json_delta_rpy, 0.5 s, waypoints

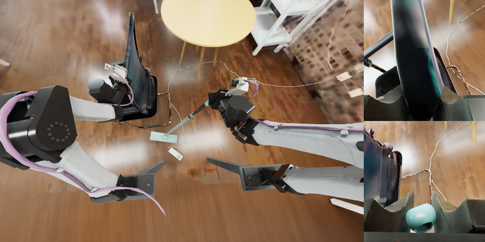R 392 -96 1005, 96 9 -27, -1 -93 -36, 22. L 527 343 972, 96 -22 -17, -26 -92 -29, 19. Camera 134 81 1452, 28 -4 -96, -6 -100 2

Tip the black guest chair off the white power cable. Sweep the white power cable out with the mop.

{"right": {"position": {"x": -11.5, "y": -88.2, "z": -7.3}, "rotation": {"roll": -10.5, "pitch": 0.0, "yaw": 1.4}, "grip": 0.00}, "left": {"position": {"x": -6.1, "y": 14.9, "z": -11.4}, "rotation": {"roll": -5.8, "pitch": 3.3, "yaw": 2.8}, "grip": 0.00}}
